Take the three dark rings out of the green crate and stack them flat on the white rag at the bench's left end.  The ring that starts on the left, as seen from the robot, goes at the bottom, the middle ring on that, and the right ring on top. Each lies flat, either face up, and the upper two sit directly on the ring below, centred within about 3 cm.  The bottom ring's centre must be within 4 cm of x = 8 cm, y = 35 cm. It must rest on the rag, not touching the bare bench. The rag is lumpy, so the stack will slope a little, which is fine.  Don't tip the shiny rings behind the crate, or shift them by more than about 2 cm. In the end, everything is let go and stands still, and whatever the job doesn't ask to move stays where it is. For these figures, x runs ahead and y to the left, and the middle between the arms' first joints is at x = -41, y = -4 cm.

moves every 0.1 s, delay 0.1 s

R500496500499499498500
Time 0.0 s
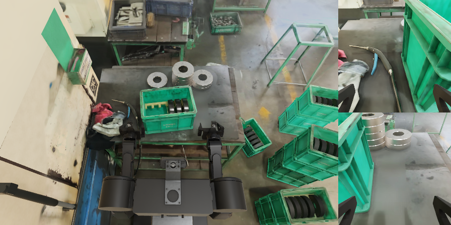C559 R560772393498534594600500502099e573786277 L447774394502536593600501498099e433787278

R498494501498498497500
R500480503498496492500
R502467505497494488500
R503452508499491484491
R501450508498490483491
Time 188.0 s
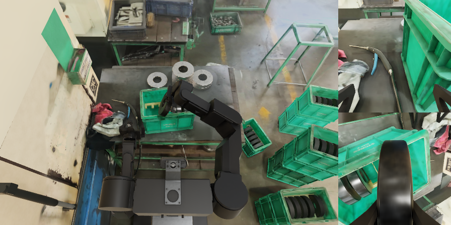C559 R499731404460591514411458517031e575709366 L447774394502536593600501498099e433787278

R499488502504500504490
R499488502504500504490
R498488502504500504490
R499488502504500504490
R499488502504500504490
R499488502504500504490
R499488502504500504490
R499488502504500504490
R499488502504500504490
R498485499503498506490e504504499
R496480492502496509490e507505498
R496477488502495510490e509505497
R496479491504497508490e506504498
R497484497504498506490
R499487500503499505490
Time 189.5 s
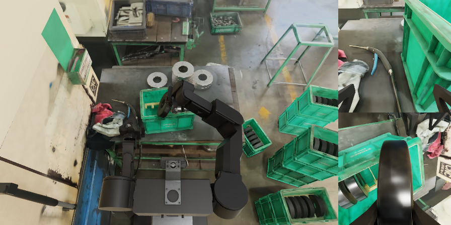C559 R498728401455589511412454514031e577709366 L447774394502536593600501498099e433787278

R499487501503500505490
R500487501503500505490
R499487501503500505490
R499487501503500505490
R499487501503500505490
R499487501504499505490
R499487501504499505490
R499487501503500505490
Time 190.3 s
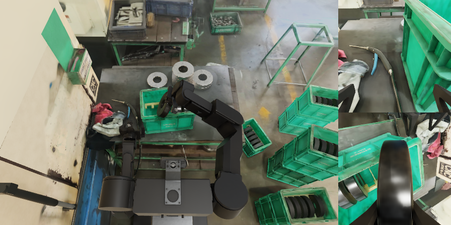C559 R498728401455589511412454514031e577709366 L447774394502536593600501498099e433787278

R499488501503500505490
R499487501503499505490
R499487501503499505490
R500487501503500505490
R500487501503500505490
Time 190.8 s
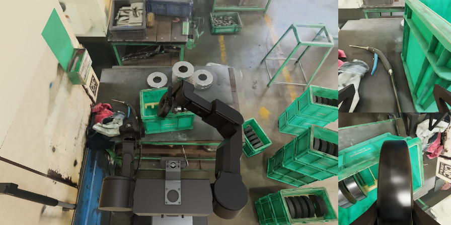C559 R498728401455589511412454514031e577709366 L447774394502536593600501498099e433787278

R501488495503498505490e506504498
R504488485503494505490e513504496
R505488480503492505490e515504495
R502489487504495504490e510505496
R498490495504498504490
R499491501503499504490
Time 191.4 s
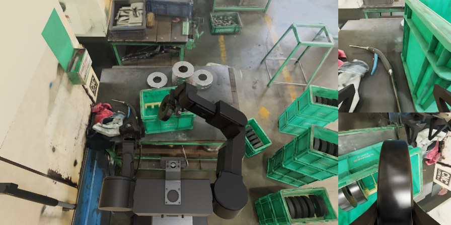C559 R500727396453588508412453509031e581708365 L447774394502536593600501498099e433787278

R499492501503499504490
R499492501503500504490
R499492501503500504490
R499492501503500504490
R499492500503500504490
R498492500503500504490
R498492500503500504490
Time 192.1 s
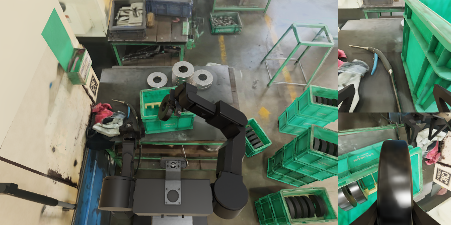C559 R500727396454588508412453508031e581708365 L447774394502536593600501498099e433787278

R498492501503500504490
R499492501503499504490
R499492501503499504490
R499492501503500504490
R499492500503500504490
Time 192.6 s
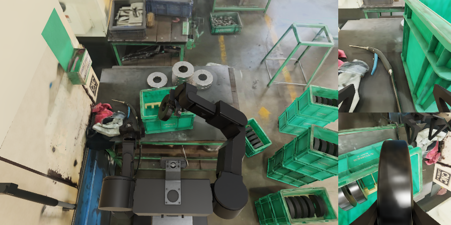C559 R500727396454588508412453508031e581708364 L447774394502536593600501498099e433787278

R501493493502497504490e506505497
R504495479502492503490e514505495
R505496473502490503490e517505493
R504496482503493503490e512506495
R500494494503497504490
R499492503504500504490
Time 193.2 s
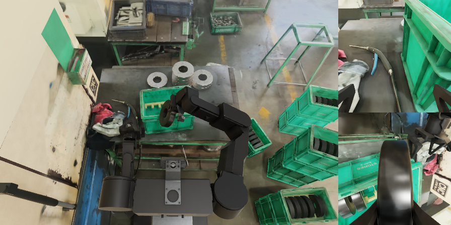C559 R502728388454589502411454500031e585708363 L447774394502536593600501498099e433787278

R499492504503501504490
R499492502503500504490
R499492502503500504490
R499493502503500504490
R499493502503500504490
R499492502503500504490
R499492502503500504490
R499492502503500504490
R499493502503500504490
R498493502503500504490
R498492502502500504490
R501493492502497504490e507506497
R507494474502490505490e517506492
R508494465503486505490e521506490
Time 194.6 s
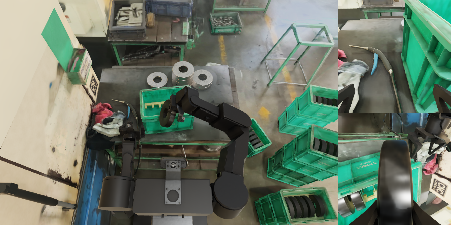C559 R502728386453588502412453497031e586708363 L447774394502536593600501498099e433787278

R506493477503491504490e514507493
R499494494503497504490
R498494506503502504490
R498495505502502504490
R497495503501501504490
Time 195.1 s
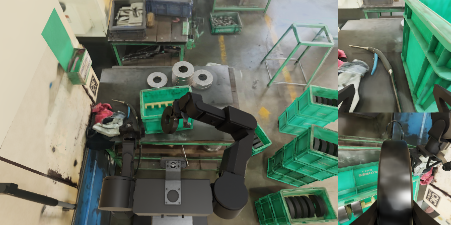C559 R505728378453588497412453488031e591708361 L447774394502536593600501498099e433787278

R497495503502501505490
R497495503502501505490
R497495503501500504490
R498494503501500504490
R497494504502501504490
